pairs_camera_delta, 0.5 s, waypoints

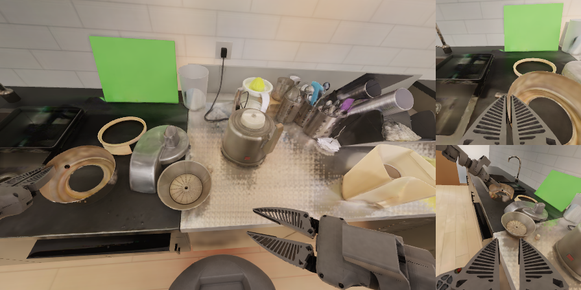R 86 173 351, -79 0 62, 37 -80 47, 40. L -509 76 480, -17 -32 93, 99 -2 17, 8. Camera 563, 7 -64 -76

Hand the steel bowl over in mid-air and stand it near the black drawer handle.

R: position x=+0 y=-1 z=-1 rotation rx=-0.3 ry=+0.4 rz=+0.4 grip=+2 | L: position x=-3 y=+2 z=+4 rotation rx=+0.0 ry=+0.0 rz=-0.1 grip=-8
